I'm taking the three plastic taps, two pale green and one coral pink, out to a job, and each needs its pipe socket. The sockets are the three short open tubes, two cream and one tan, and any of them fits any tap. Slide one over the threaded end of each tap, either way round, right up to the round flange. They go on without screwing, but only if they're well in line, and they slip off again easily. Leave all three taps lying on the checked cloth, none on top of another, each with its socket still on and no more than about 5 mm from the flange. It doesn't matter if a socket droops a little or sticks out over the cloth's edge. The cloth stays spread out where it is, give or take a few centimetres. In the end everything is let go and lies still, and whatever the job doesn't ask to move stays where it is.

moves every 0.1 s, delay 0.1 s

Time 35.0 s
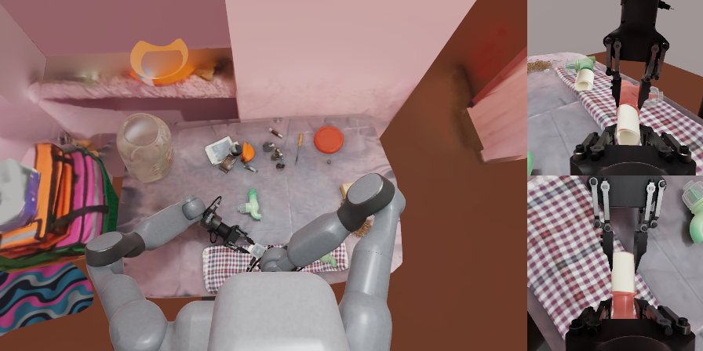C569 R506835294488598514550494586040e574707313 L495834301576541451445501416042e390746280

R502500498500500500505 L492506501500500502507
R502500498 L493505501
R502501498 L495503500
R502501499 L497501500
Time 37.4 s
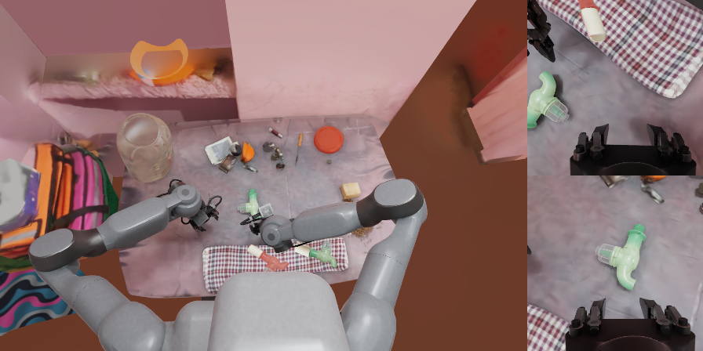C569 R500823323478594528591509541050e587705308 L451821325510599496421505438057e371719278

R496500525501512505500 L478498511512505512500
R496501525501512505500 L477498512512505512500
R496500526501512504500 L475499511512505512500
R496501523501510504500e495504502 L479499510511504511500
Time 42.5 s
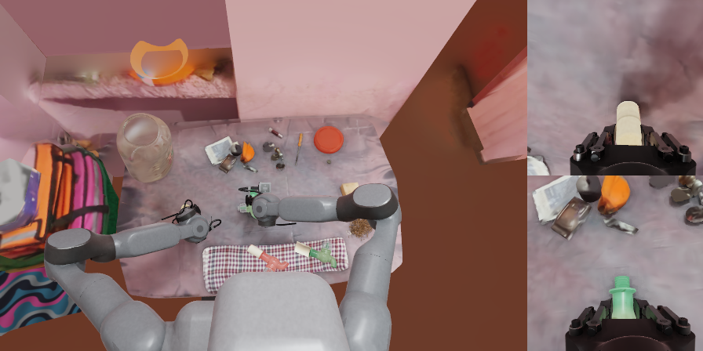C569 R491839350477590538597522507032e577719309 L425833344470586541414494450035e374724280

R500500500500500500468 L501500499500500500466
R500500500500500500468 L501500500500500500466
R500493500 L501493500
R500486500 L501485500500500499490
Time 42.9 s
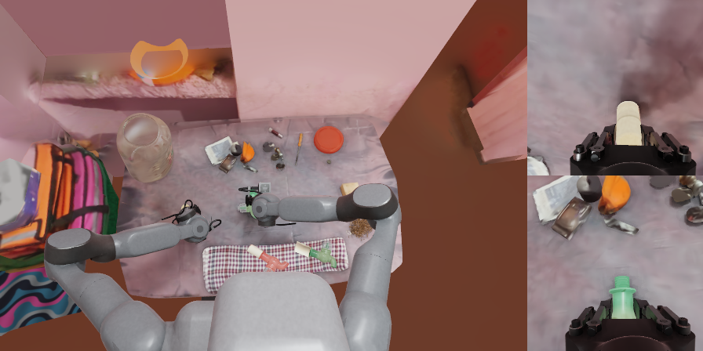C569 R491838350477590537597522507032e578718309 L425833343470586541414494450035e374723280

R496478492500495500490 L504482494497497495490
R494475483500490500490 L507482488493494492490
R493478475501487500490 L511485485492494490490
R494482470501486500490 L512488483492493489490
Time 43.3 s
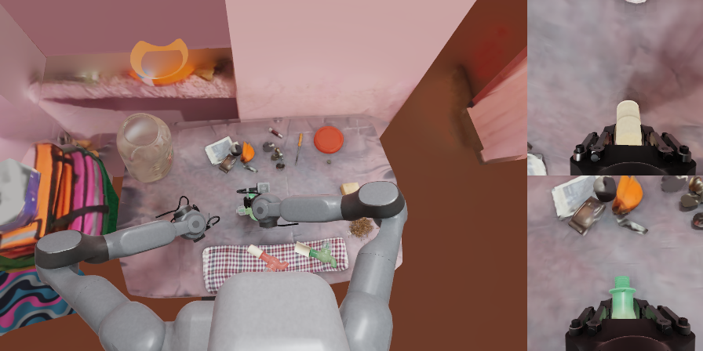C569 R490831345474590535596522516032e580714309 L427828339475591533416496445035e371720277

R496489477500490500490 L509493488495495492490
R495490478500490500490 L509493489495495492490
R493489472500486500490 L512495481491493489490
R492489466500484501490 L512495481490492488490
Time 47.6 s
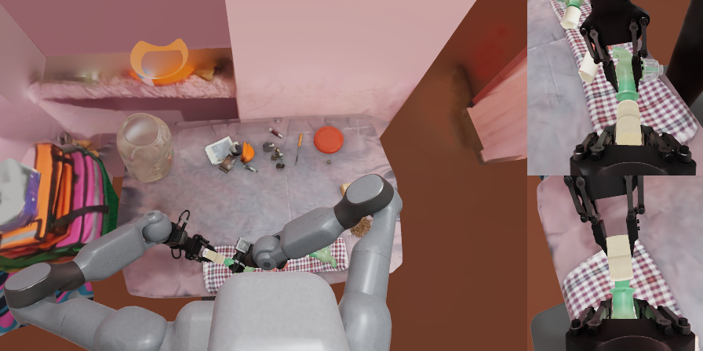C569 R475831287456590495534522592032e573709313 L456828295555580475461498408035e361721256

L501507499496500491490
L501507499494500487490
L499507500493500485490
L500506500493500484490
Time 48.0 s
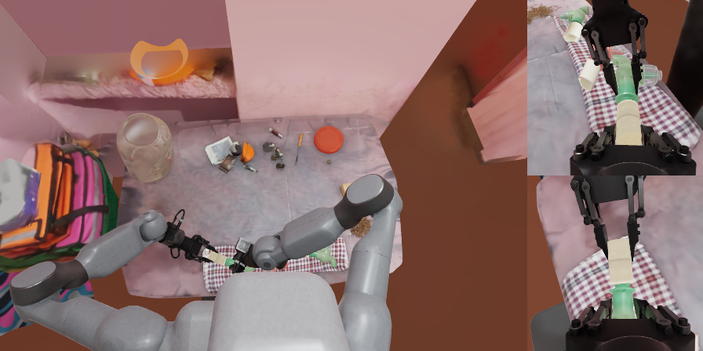C569 R475831287456590495534522592032e573709313 L457829295566569470460499408035e362724257

L501504500494499485490
L502503500494499485490
R501503500 L503503499496500492490
R501505500 L505504500e504511497
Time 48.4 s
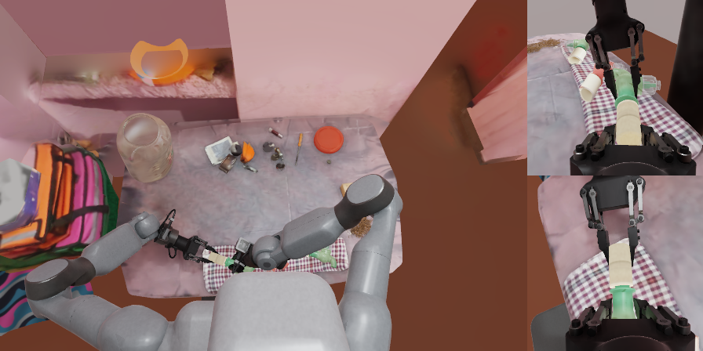C569 R475831287456590495534522592032e573710313 L458831294580549465460499408035e366730259

R501507500e502508498 L506505499e503509495
R501508499e502509498 L506506498
R501507499 L505505499
R501506500 L504504500
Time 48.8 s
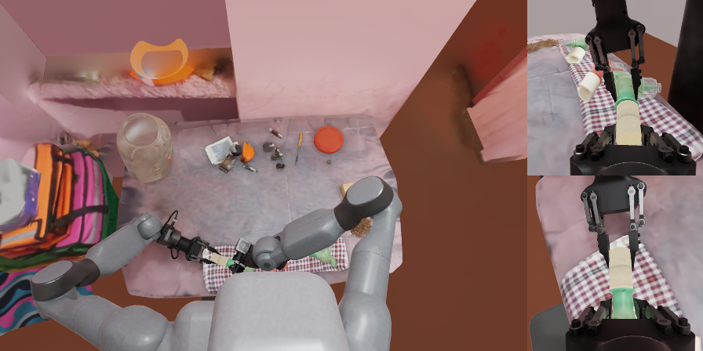C569 R475833287456590495534522592032e574712312 L460833293579549465460499409035e367733259

R500506501 L503504500
R500506500 L502504500
R500506500 L501504500
R500505500 L502503500
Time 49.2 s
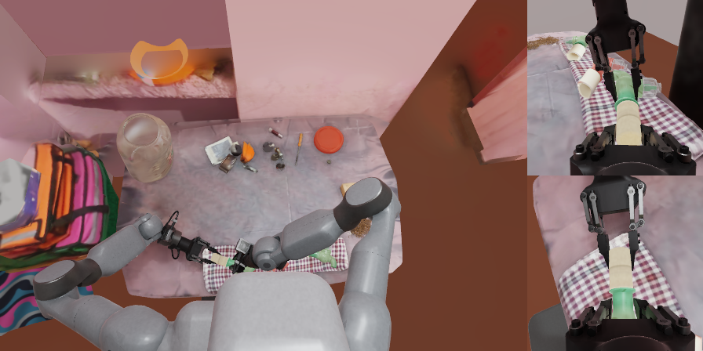C569 R475835287456590495534522592032e573713312 L460835294579550465460499408035e368734259

R500503500 L502502500
R501502500 L502500500e501504496
L502499500e501504496
L502499500
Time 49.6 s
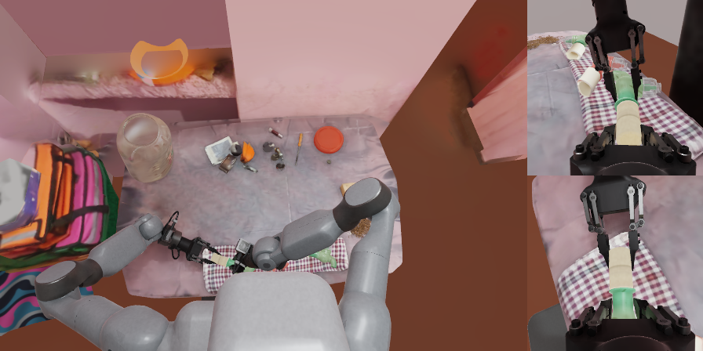C569 R475835287456590495534522592032e573713312 L460836294579550465460499408035e368735259

L502499500
L502499500
hold
hold
hold
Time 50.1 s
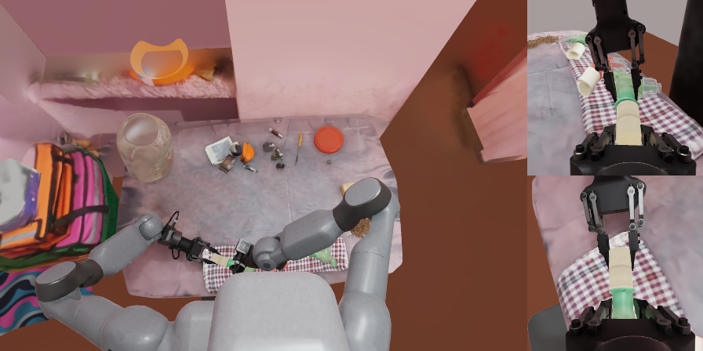C569 R475836287456590495534522592032e573713312 L460836294579550465460499408035e368736258

hold
R500500500500500500520 L501499500501500499524
R500500500500500500520 L501499500501500499524
R500500500500500500517 L500500500500500500520
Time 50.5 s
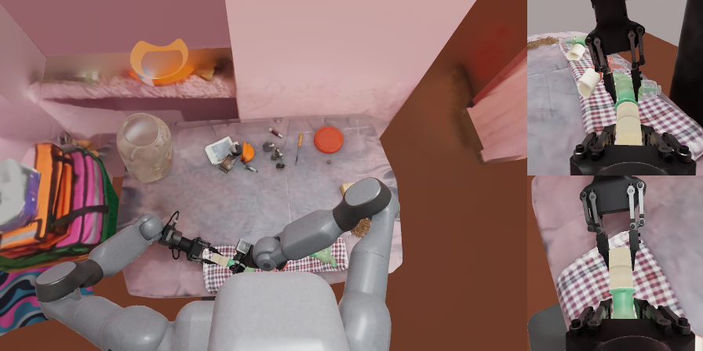C569 R475836288456590495534522592040e573713312 L460835294580549465460500409044e368736258

R499499499500500500506 L498502500500500501506
L497502500
L498502500
L498501500
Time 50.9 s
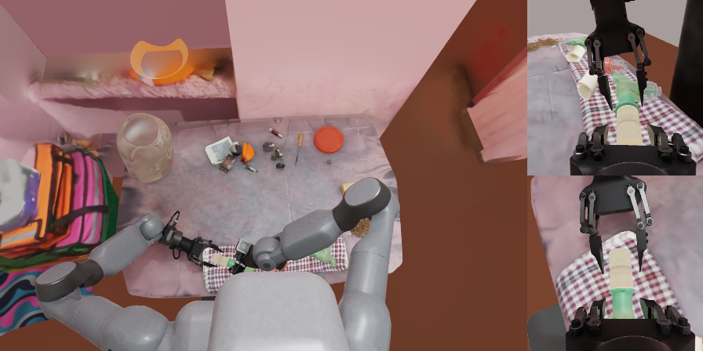C569 R475836288456590495534522592051e573713312 L461835294580549465459500409057e368736258

R501492499 L497496501
R502485500 L495490502
R505472506 L492480503
R508464511 L491473504
R512462525 L488467503
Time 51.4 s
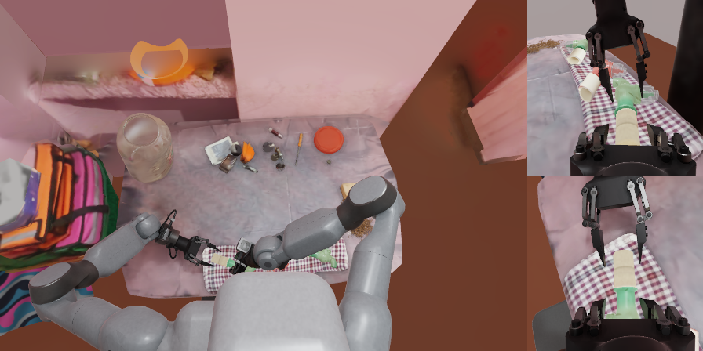C569 R477829287457590494534523591051e576708312 L458830294579549465460500408057e366732257

R516463537 L488463500
R514472539 L490470499e490486485
R510481531e507469497 L494479499e494493488
R508489522e500473500 L496485497
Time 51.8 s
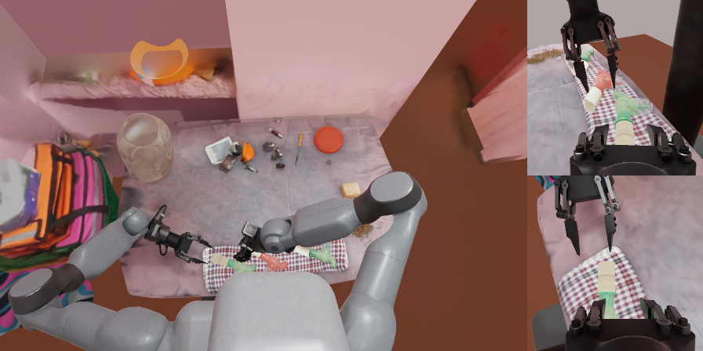C569 R481817298456590494533523591051e584696310 L453818295579550465460500408057e361725252

R508492519 L496488498
R505493514 L497491498
R507491515 L497488499
R508489518e501478497 L495486499
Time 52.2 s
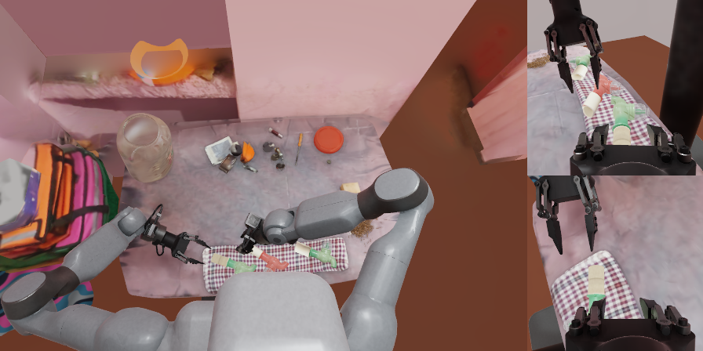C569 R483813303456590494533522592051e584689310 L451813294580549465460500408057e360723250

R506492515e498482499 L497490500
R503497509 L499496500
hold
hold
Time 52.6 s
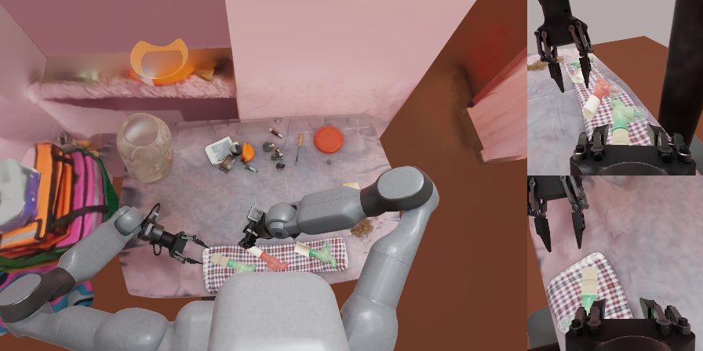C569 R485811307456590495534522592051e584684309 L450811294580549465460500408057e359721249

hold
hold
hold
hold
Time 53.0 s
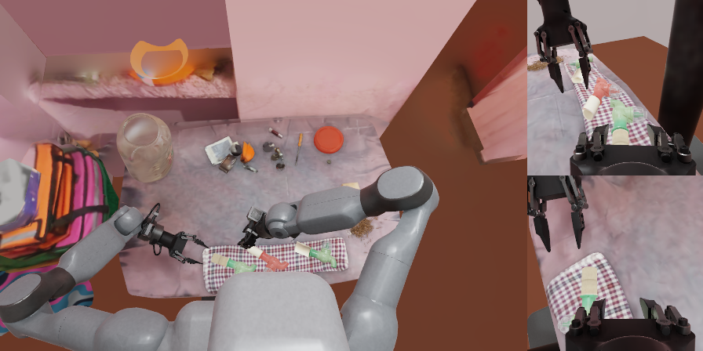C569 R485811307456590495534522592051e584684309 L450810294579549465460500409057e359721249

hold
hold
hold
hold
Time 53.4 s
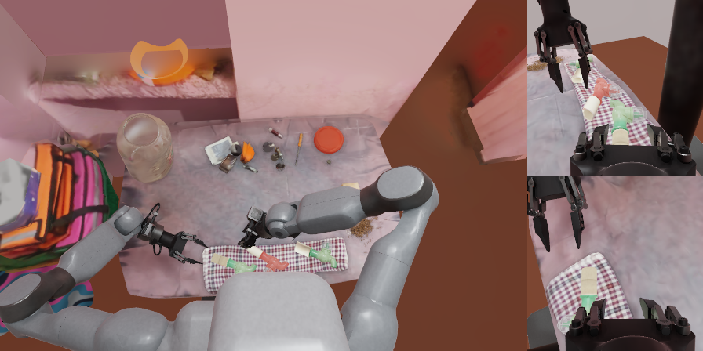C569 R485811307456590495534522592051e584684309 L450810294579549465459500409057e359721249

hold
hold
hold
hold
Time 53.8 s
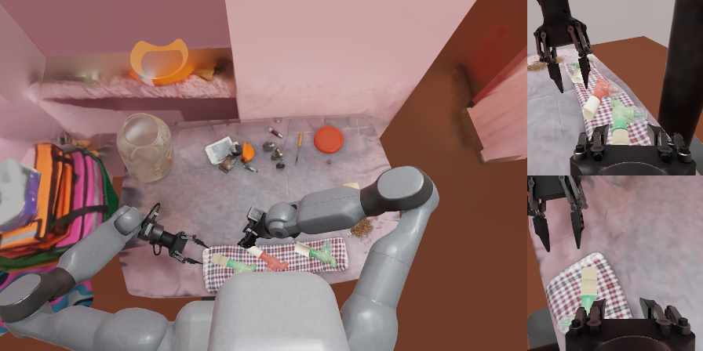C569 R485811307456590495534522592051e584684309 L450810294579549465459500409057e359721249

done
